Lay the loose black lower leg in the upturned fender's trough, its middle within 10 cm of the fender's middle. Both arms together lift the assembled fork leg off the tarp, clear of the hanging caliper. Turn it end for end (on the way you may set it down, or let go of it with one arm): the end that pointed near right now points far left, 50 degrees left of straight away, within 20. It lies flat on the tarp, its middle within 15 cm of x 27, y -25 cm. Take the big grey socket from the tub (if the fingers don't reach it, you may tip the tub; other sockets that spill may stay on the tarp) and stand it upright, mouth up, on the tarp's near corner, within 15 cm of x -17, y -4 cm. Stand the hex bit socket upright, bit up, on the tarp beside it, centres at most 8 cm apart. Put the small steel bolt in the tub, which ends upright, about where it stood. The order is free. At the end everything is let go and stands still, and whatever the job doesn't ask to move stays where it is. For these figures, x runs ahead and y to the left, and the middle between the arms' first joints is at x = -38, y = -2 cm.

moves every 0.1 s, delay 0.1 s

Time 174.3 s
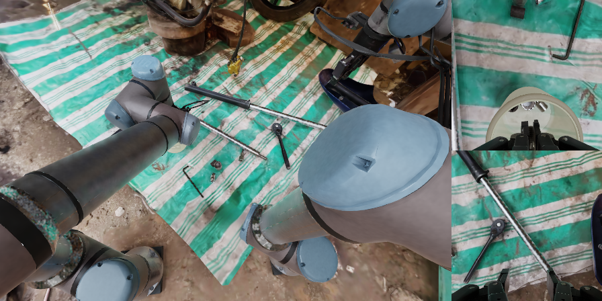C565 R606613372500600500585500553048 L457668348500600500442500419008

L495520500
L498509500
L499504500
L499502500
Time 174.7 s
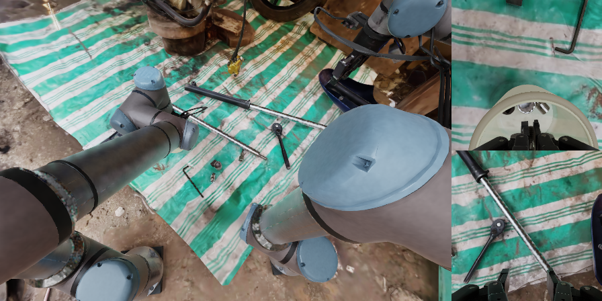C565 R606613372500600500585500553048 L456675348500600500442500419008

hold
hold
hold
L500499500500500500514
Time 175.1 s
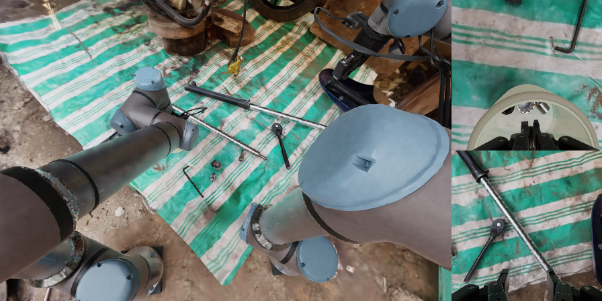C565 R606613372500600500585500553048 L456675348500600500442500419008

L500499500500500500507
L500499500500500500507
L500499500500500500507
L500491500
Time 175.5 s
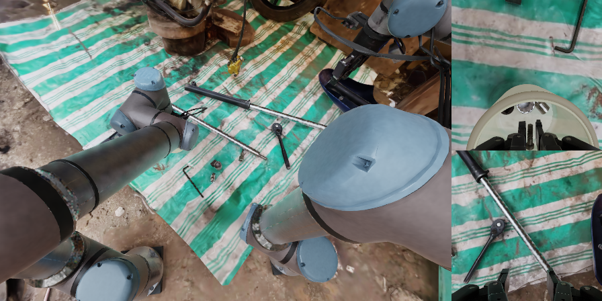C565 R606613372500600500585500553048 L455675348500600500442500419015

L500482500
L501464501
L501448501
L496434499
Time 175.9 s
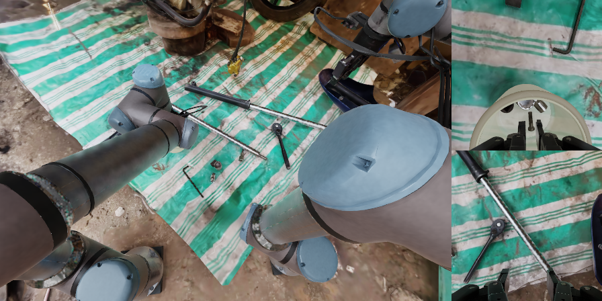C565 R606613372500600500585500553048 L455671347500600499442500419015

L491424497
L475425491500500500507
L461428485500500500507
L448435480501500500513
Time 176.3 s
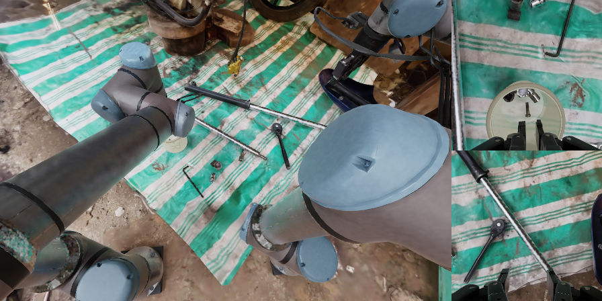C565 R606613372500600500585500553048 L453655347500600499442500419015

L440440477501500500513
L435444475501500500514
L432446474500500500512
L431447473500500500514
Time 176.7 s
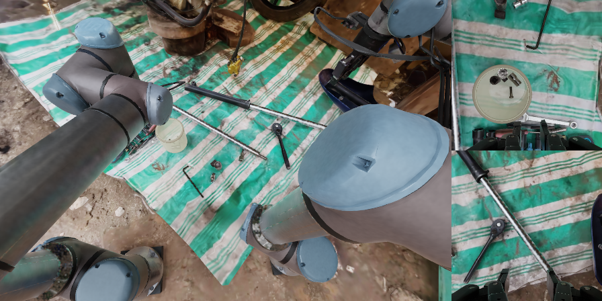C565 R606613372500600500585500553048 L439640342500600500442500419027

L430448473500500500512
L430448473500500500513
L431448473500500500512
L439455476500500500510
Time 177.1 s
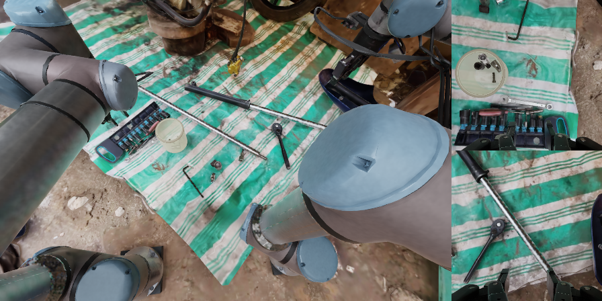C565 R606613372500600500585500553048 L422628336500600499442500419039

L448461480500500500508
L464473486
L478482491
L488490495
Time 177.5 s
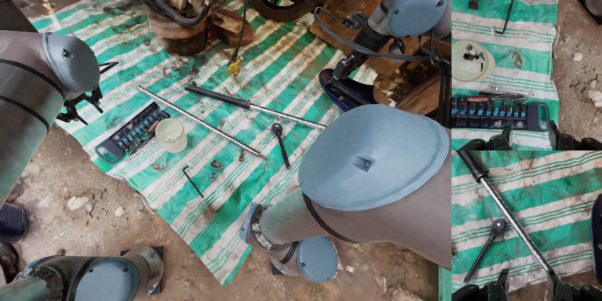C565 R606613372500600500585500553048 L409618331500600499442499419048

L494495498
L497497499
L499498500
hold
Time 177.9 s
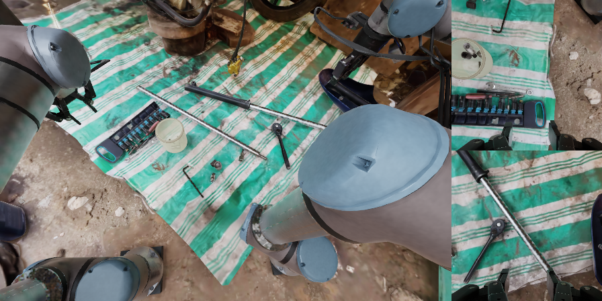C565 R606613372500600500585500553048 L407617330500600499442499419048

hold
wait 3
R492505501
R469517503
R434535504
